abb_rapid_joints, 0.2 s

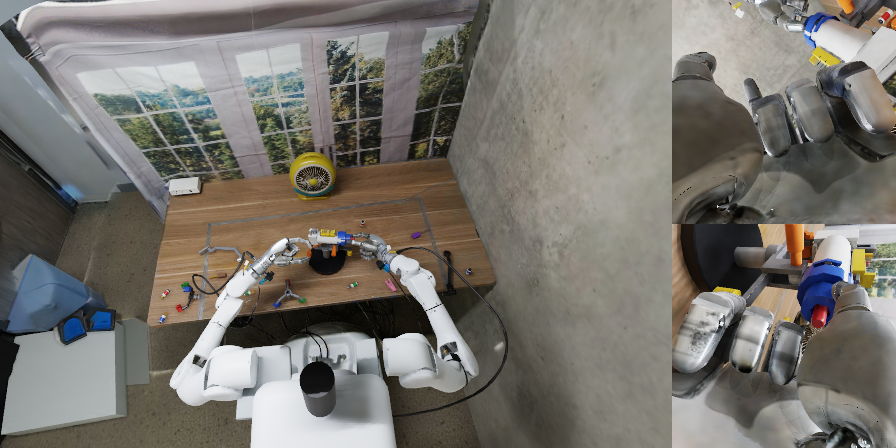R joints -66 -40 0 -121 47 -40 6, 528 -127 187, 18 98 -10, -70 20 69, 35, tips -39 -143 239, -37 -190 240, -11 -149 138, 8 -150 135, 27 -154 126. L joints 60 41 18 -100 -22 -34 -24, 427 33 289, -27 -96 -8, 96 -27 7, 35, tips -54 145 233, -53 188 233, -27 152 133, -6 155 129, 17 164 122. Camera -182 -35 1406, 55 -3 -84, -7 -100 -1
T_ROB_R: MoveAbsJ [-65.8,-40.4,0.5,-121.4,47.1,-39.6,6.1], vmax, fine, tool0;
T_ROB_R: g_MoveTo 35.3;
T_ROB_R: Set_thumb [-38.9,-143.0,238.7];
T_ROB_R: Set_index [-37.4,-190.0,239.6];
T_ROB_R: Set_middle [-11.1,-148.7,138.0];
T_ROB_R: Set_ring [8.4,-149.7,135.2];
T_ROB_R: Set_little [27.5,-154.4,126.1];
T_ROB_L: MoveAbsJ [60.3,41.3,17.5,-100.5,-22.5,-34.1,-23.8], vmax, fine, tool0;
T_ROB_L: g_MoveTo 34.6;
T_ROB_L: Set_thumb [-54.3,145.3,233.4];
T_ROB_L: Set_index [-53.2,187.9,233.3];
T_ROB_L: Set_middle [-26.5,151.8,133.2];
T_ROB_L: Set_ring [-5.7,155.1,129.0];
T_ROB_L: Set_little [16.7,163.7,121.9];

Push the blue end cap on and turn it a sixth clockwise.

T_ROB_R: MoveAbsJ [-60.5,-39.2,2.7,-122.3,55.9,-54.2,1.1], vmax, fine, tool0;
T_ROB_R: g_MoveTo 0.0;
T_ROB_R: Set_index [-37.3,-189.8,239.6];
T_ROB_R: Set_ring [8.4,-149.7,135.3];
T_ROB_L: g_MoveTo 37.2;
T_ROB_L: Set_thumb [-54.2,145.4,233.3];
T_ROB_L: Set_index [-53.1,187.7,233.3];
